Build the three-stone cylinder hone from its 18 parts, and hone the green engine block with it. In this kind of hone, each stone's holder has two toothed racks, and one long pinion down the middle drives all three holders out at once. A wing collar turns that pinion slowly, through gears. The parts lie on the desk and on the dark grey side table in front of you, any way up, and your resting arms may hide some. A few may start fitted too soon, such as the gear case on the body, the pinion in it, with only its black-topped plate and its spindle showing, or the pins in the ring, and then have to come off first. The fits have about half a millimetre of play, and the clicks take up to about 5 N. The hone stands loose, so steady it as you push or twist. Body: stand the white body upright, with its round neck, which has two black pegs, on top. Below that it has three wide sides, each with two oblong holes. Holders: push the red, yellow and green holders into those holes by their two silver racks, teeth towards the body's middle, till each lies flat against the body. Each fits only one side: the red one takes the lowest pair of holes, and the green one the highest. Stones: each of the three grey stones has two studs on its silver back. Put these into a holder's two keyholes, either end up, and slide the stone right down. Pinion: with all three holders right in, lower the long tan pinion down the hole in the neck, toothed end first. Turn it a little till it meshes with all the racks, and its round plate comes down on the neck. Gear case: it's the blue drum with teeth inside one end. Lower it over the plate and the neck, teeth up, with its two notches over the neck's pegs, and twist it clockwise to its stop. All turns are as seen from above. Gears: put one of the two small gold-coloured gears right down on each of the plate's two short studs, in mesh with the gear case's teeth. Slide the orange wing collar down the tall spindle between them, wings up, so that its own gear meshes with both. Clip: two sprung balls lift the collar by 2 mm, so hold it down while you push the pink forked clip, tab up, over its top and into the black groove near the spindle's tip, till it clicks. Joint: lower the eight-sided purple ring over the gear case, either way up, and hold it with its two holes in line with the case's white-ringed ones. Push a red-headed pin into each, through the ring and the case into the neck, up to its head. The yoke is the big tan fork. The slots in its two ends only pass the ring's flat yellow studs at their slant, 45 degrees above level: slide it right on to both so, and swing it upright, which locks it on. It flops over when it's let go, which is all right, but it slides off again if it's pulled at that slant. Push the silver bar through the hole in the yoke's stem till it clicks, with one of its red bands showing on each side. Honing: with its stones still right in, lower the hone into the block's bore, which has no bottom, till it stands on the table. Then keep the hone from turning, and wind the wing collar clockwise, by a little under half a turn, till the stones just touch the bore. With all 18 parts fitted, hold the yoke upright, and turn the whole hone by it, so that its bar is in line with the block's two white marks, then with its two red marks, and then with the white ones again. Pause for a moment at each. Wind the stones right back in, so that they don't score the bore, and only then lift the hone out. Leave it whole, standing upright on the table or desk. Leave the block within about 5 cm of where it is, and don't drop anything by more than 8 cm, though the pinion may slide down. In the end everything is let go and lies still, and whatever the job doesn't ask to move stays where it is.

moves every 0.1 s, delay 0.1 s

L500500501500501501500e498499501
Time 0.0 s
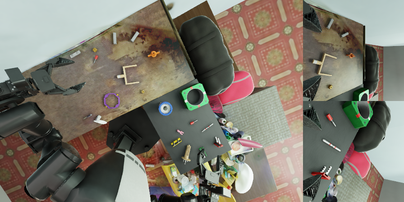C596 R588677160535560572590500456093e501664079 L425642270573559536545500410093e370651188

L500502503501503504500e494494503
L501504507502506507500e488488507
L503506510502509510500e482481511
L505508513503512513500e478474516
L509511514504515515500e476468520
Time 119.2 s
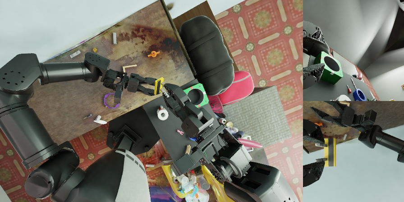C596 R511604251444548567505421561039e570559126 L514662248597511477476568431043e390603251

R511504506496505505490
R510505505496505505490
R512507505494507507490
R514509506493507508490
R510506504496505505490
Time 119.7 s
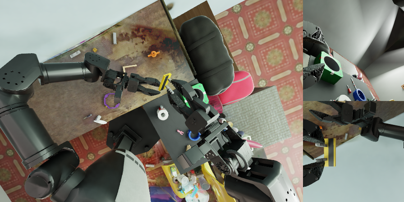C596 R516606254445548569521429567039e570561126 L514662248597511477476568431043e390603251

R511506504496505505490
R511507504494506508490
R514509506493508508490
R510506504496505505490
R508507502495504505490
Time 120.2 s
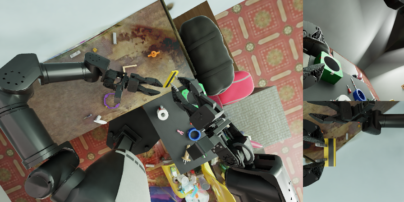C596 R521609256447548570536438570039e571563127 L514662248597511477476568431043e390603251

R510510502493506508490
R512511502493506509490
R510513501493506509490
R511514500493506509490
R509514499492506509490
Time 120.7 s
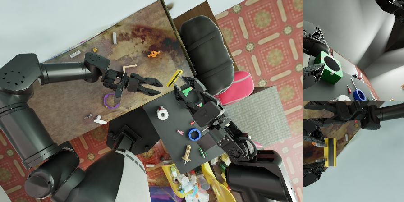C596 R524614256446549569550452572039e572565128 L514662248597511477476568431043e390603251

R508510500495504505490
R506509500496503505490
R508512499494504508490
R509515498492505509490
R507511499495504506490
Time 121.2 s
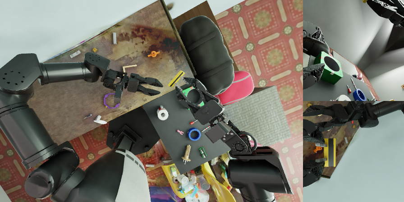C596 R527619256445549568561468573039e573568128 L514662248597511477476568431043e390603251

R505510498495504506490
R506513497493504508490
R506515497492504509490
R506511499495503506490
R503510497496503506490
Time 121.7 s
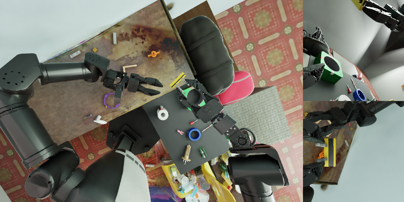C596 R529625255443549566568484571039e574571128 L514662248597511477476568431043e390603251

R502512495494504508490
R502516494492504509490
R501512496495502506490
R503511496495502506490
R502512495494503508490
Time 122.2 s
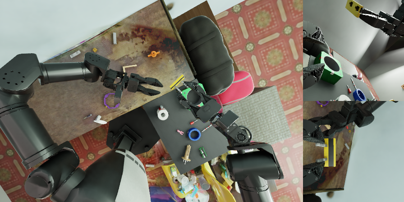C596 R529630253440548564573499569039e575574128 L514662248597511477476568431043e390603251

R502515494493503509490
R502513495494502507490
R502512495495502507490
R501512495495502508490
R501516494493503508490
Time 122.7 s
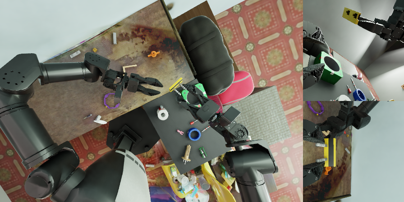C596 R529635250435545562574516566039e576578129 L514662248597511477476568431043e390603251

R501514495494503507490
R500513494495502507490
R500514494495501508490
R500515494495501508490
R500516494494502508490
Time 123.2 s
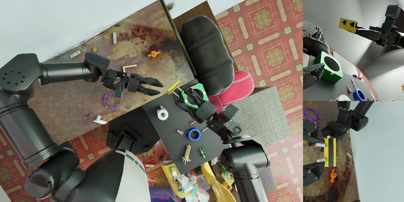C596 R528641247431542559572532561039e577582129 L514662248597511477476568431043e390603251

R500511495496501505490
R500511496497501505490
R499512495496501507490
R498515494495501507490
R499514494495501506490
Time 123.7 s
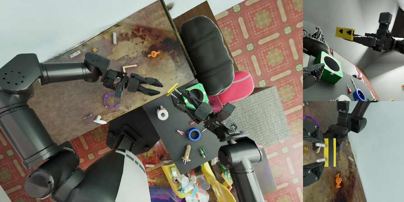C596 R526647245427538557569544558039e577586129 L514662248597511477476568431043e390603251

R498513494496501506490
R500509497498501504490e501510499
R500508497498501504490
R500506498498501505490
R499508497497501505490
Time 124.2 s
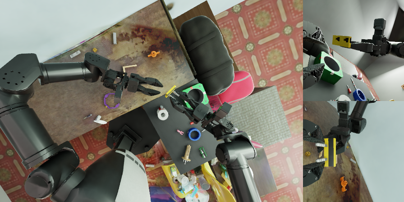C596 R525652242425534556565553555039e577590129 L514662248597511477476568431043e390603251

R500508497497501504490
R499508497497500503490
R499508497498500503490
R499507497498500503490
R500507497498501503490
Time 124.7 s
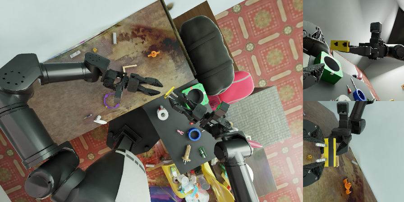C596 R524655241423532555562559552039e577593130 L514662248597511477476568431043e390603251

R501506498498501503490
R500505498498500503490
R501504499
R500504499
R500505498499501502490
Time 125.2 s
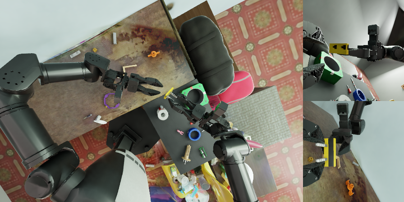C596 R524656240422530555559563551039e577595130 L514662248597511477476568431043e390603251

R500505498
R501504498498500502490
R500503499
R501504499
R500504498499501501490
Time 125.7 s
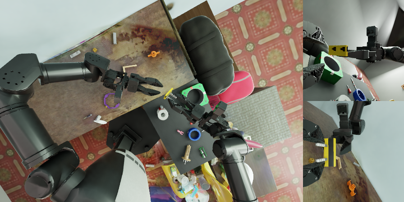C596 R523658240421529554558565550039e577596130 L514662248597511477476568431043e390603251

R500504499
R500504498499500502490
R500504498
R501504499499501502490
R500503499
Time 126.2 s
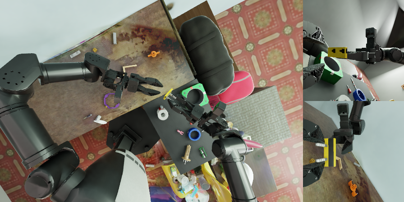C596 R523659239421528554557566549039e577597130 L514662248597511477476568431043e390603251

R500504499499500501490
R501503499
R501502499
hold
hold
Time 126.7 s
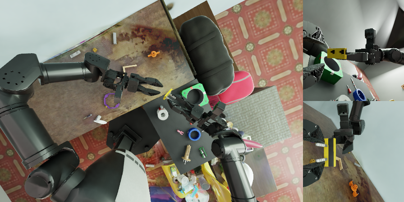C596 R523660239420527554556567548039e577597131 L514662248597511477476568431043e390603252

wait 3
L504501500
L508501499
L511501498
L510500498
L507500498
L507500499
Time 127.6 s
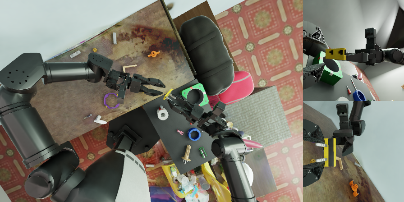C596 R523660239420527554556568548039e577597130 L517663247597511477476568431043e393604253

L507500499
L508500498
L507501499
L506500499
L505500499
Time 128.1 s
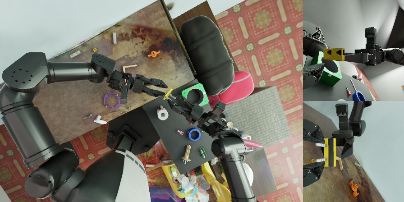C596 R523660239420527554556568548039e577597130 L520663247597511477476568431043e395604253

L505500499
L505500499
L505500499
L504500500
L504500500
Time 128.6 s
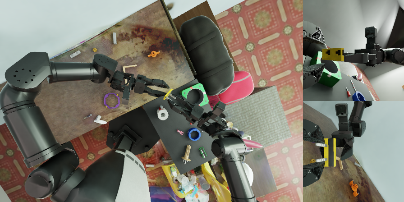C596 R523660239420527554556568548039e577597130 L522663246597511477476568431043e397604254

L504500500
L503500499
L503500500
L504500499
L504500499
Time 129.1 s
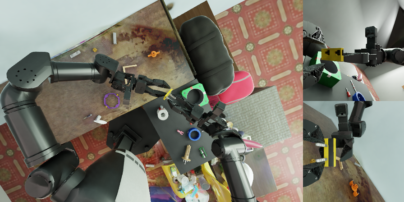C596 R523660239420527554556568548039e577597130 L523663246597511477476568431043e398604254

L503500499
L503500500
L504500500
L504500500
L503500499
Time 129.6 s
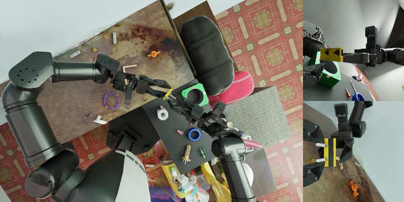C596 R523660239420527554556568548039e577597130 L525663246597511477476568431043e399604255

L502500500500500499460
L501499500500500499460
L501500499500500500467
L501499500500500500474
L501499500500500500474
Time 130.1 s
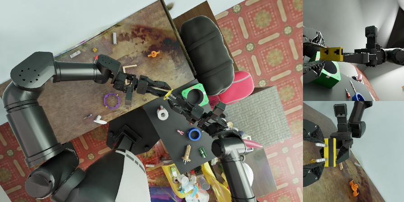C596 R523660239421527554556568548039e577597130 L525664245597511477476568431027e400605255

L501499500500500500474
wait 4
R499500500500500500514
R499500500500500500510
R499500500500500500508
hold
hold
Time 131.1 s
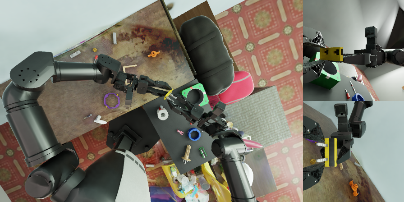C596 R523660239421527554556568548048e577597130 L525663246597511477476568431027e400605255

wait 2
R503499498
R506498496
R510496494
R512495494
R513495493
R513496493
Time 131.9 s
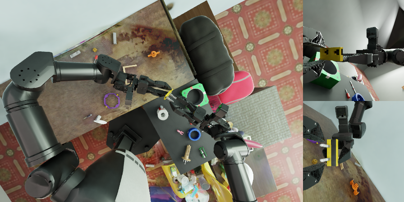C596 R526659236420527554556568548048e578596128 L525663245597511477476568431027e400605255

R510497495
R508497496
R508497495
R508497496
R507498496
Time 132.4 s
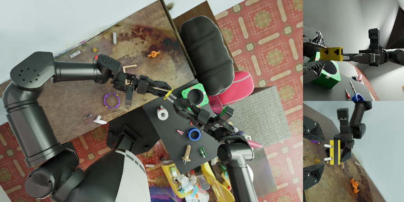C596 R530658234421527554556568548048e579595125 L525663245597511477476568431027e400605255

R506498497
R506498497
R507497497
R506498498
R504499500
